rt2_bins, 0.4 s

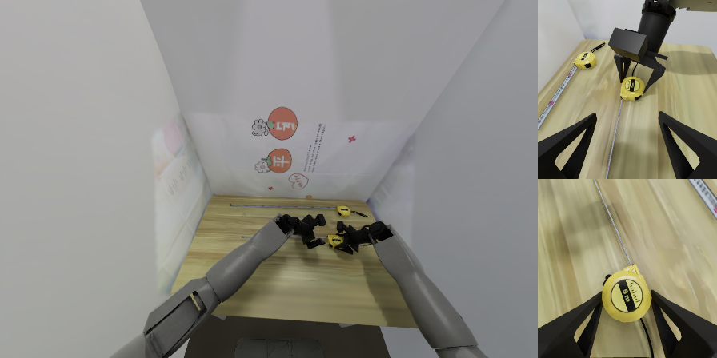R 515 -282 31, 21 52 -83, 92 -39 -1, 69. L 517 -173 106, 11 -81 -57, -99 -12 -1, 90. Base. Camera 158 61 800, 72 0 -69, 0 -100 0

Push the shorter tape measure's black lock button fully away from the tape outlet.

0 113 131 126 129 129 130 176 127 128 128 128 128 128 3 128 128 128
